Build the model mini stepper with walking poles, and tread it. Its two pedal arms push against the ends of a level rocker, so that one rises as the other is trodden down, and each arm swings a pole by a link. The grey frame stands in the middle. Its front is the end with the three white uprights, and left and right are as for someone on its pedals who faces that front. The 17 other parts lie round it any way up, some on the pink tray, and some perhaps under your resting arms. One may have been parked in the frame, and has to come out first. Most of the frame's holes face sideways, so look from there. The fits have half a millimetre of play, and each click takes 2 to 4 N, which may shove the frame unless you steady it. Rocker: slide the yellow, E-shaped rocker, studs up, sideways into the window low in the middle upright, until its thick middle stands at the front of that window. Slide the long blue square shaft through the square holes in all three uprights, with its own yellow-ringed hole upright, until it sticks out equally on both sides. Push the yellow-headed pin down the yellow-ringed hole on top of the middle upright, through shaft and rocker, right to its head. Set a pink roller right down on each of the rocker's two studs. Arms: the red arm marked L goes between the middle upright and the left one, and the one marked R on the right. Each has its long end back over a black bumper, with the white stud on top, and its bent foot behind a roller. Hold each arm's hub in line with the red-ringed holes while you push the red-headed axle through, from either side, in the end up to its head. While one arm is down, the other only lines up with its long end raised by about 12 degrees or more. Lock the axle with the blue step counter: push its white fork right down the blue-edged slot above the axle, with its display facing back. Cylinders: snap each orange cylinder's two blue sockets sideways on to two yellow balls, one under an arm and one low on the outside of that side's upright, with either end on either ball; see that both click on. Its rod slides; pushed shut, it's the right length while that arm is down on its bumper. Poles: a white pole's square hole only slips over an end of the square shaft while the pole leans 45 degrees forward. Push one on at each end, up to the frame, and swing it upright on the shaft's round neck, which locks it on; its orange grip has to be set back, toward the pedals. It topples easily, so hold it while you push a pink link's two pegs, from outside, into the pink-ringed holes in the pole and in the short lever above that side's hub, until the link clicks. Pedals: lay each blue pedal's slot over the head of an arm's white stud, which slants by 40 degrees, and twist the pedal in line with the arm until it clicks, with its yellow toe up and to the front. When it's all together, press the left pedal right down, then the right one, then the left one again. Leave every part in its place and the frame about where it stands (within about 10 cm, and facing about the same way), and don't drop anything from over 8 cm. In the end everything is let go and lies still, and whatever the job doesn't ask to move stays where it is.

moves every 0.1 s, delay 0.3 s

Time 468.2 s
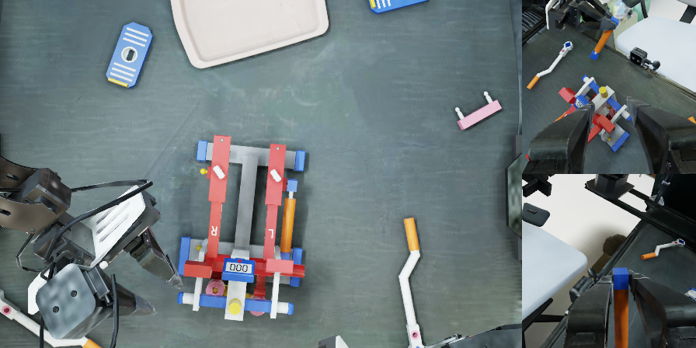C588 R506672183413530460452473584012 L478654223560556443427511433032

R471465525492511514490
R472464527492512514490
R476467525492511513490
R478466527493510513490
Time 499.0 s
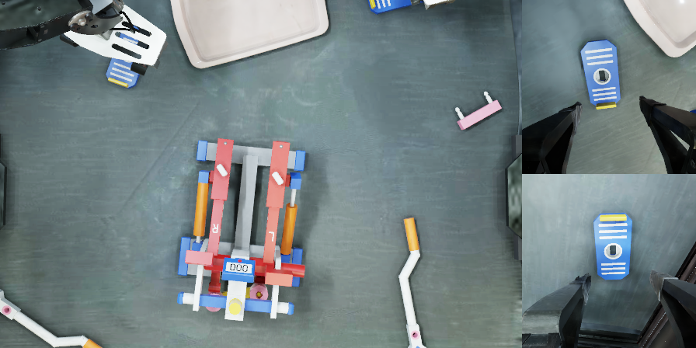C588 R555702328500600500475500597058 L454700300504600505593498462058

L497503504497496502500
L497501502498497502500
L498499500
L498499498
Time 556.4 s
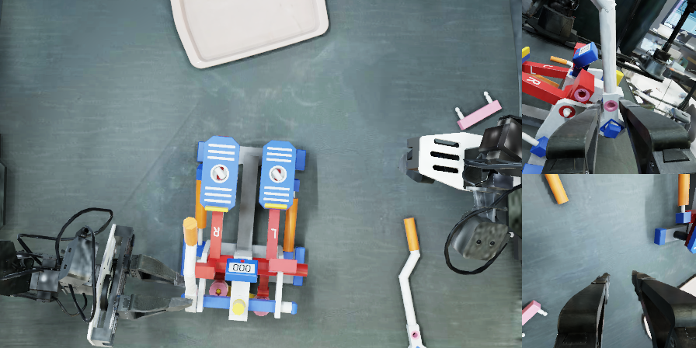C588 R553692260463593492407464508020 L481689219599499489489454412015

R523514525498484485500
R524514524496483486500
R524512521494484487500
R523510518494486488500
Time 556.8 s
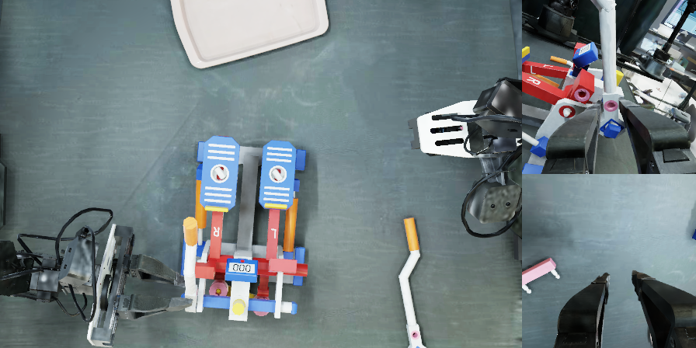C588 R560696270482598492403481486020 L481689219599499489490454412015

R519508512494489491500
R517506508494491493500
R515505507494493494500
R513504505494494495500
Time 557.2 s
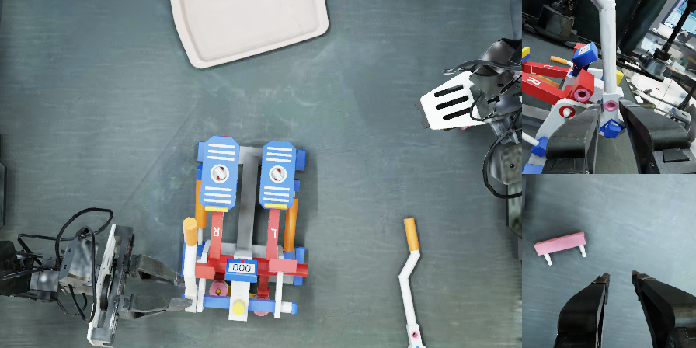C588 R568700278498599487406494467020 L481689219599499489490454412015

R510503503495495495500
R507503501496497496500
R507502501496497497500
R508502501496496497500
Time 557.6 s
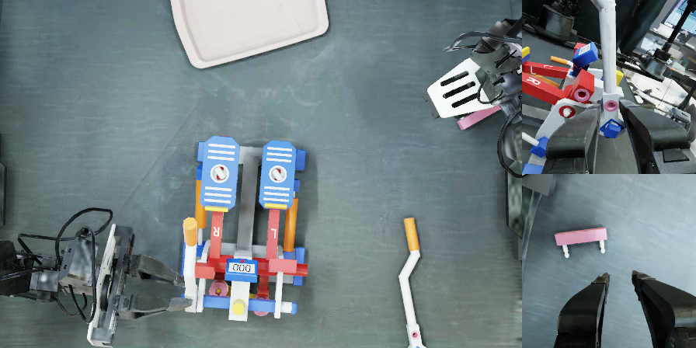C588 R573701282506598482409498459020 L481689219599499489490454412015

R509502501495496497500
R508502501495496497500
R506501500496498498500
R504501498
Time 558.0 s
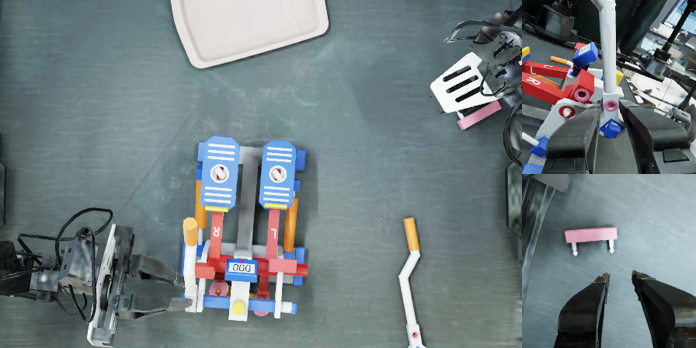C588 R575702283510598480411500455020 L481689219599499489490454412015

R502500497
R501501496
R501500496
R501500496
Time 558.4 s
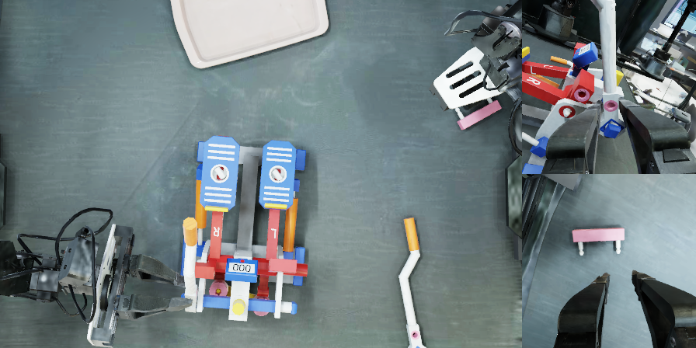C588 R576702284512597478412500453020 L481689219599499489490454412015

R501500498
R501501498
hold
hold
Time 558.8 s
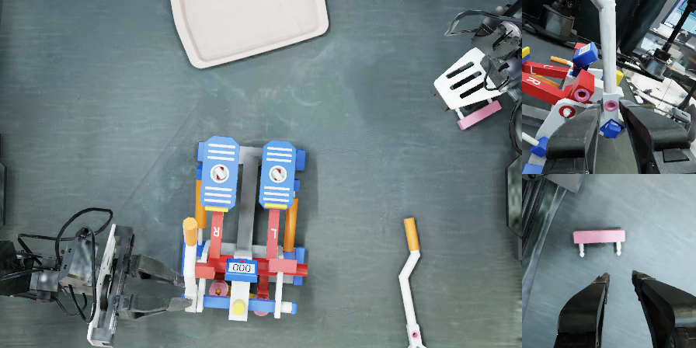C588 R577702284512597478412500452020 L481689219599499489490454412015

hold
R500511497 L500500500499500499514
R501521494 L500501500500500500509
R503527491 L500501500500500500506
R503526490 L500503499
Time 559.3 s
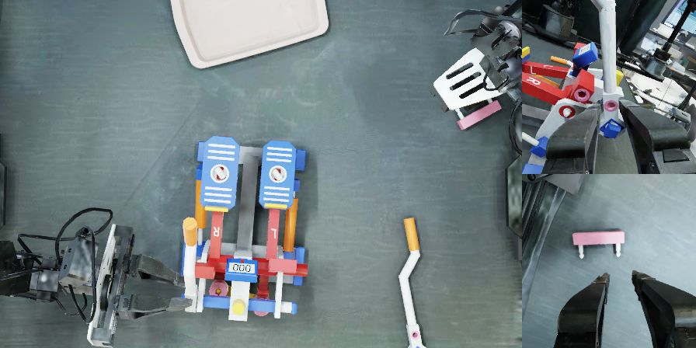C588 R577703284512596477412500452020 L481689219599499489489454412015

R503521491 L500502500
R503517492 L500503499
R503514493 L492503500
R503511494 L485503501
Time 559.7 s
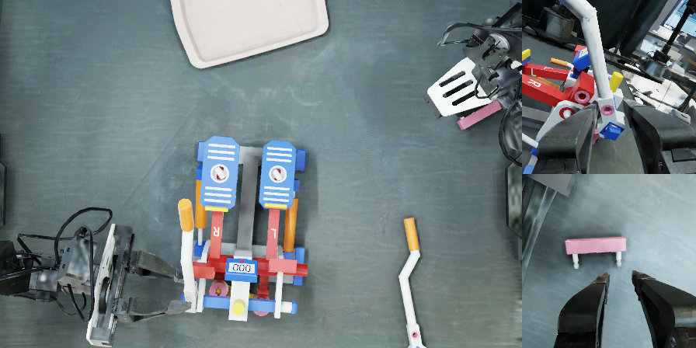C588 R577711282512597477412500453020 L481688219599498489489454412023

R503509494 L482501500
R503508495 L484500500
R502505495 L487499500
R502503496 L489499501
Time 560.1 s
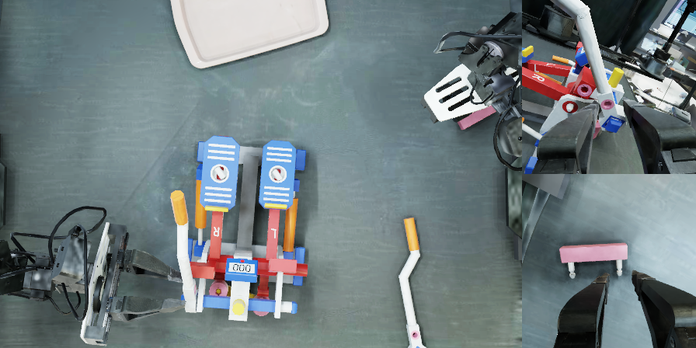C588 R577715281512597477412500453020 L478689219599499489490454412023

R502502495 L490498501
R502502495 L491498502
R502502496 L491498502
R502501497 L491499501
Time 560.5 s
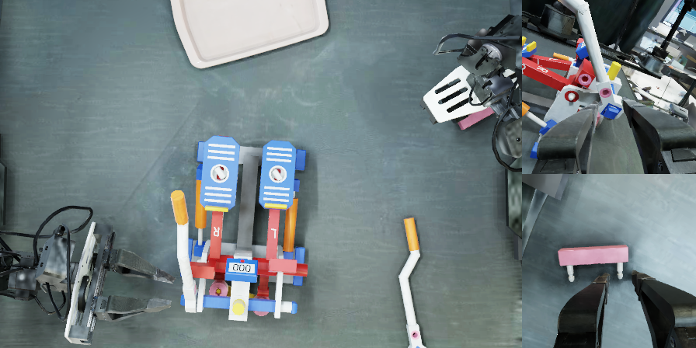C588 R577716281512597477412500453020 L473689219599499489489455412023

R501501498 L494499501
L498499501
hold
hold
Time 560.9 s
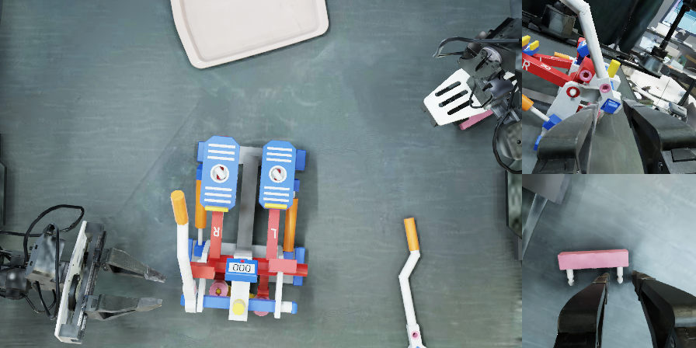C588 R578716280512596477412500453020 L471689220599499489489455412023

R500500500501500500479
R500500500501500500479
R500499500500500500491
hold
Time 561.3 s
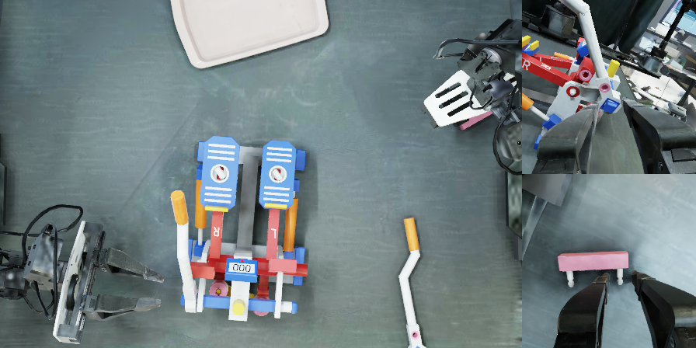C588 R578717280512596477412500453015 L470689220599499489489454412023

hold
hold
hold
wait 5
R499489501 L502497500505501503505
